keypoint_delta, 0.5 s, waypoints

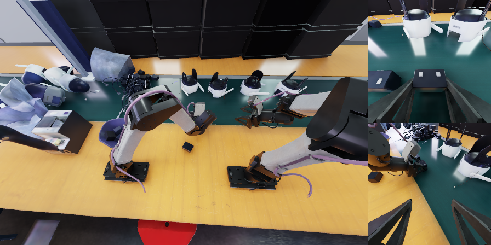R 280 479 359, -71 51 48, 56 0 83, 72. L 69 571 444, 4 44 90, 100 2 -5, 52. Camera 594, -2 84 55, 100 3 0

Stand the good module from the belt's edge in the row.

R499500499497498498504499505 L500498501491497501512499500
